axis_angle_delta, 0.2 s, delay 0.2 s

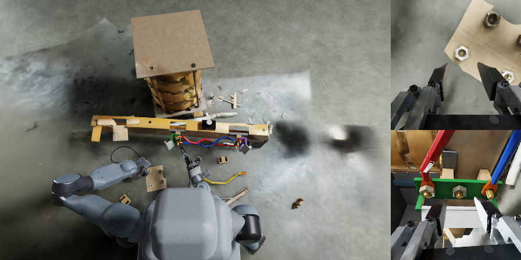R 421 45 286, 90 43 -6, -1 -13 -99, 42. L 315 308 72, 11 -13 -98, -75 -66 0, 42. Camera 57 -22 1546, 36 -2 -93, -2 -100 1

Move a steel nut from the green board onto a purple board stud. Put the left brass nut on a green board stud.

right position: 0.7 0.4 -0.1; rotation: -0.53 -0.31 0.79 0.1; gripper: 4.2
left position: 0.3 -0.3 -1.3; rotation: -0.15 -0.14 -0.98 1.0; gripper: 4.3
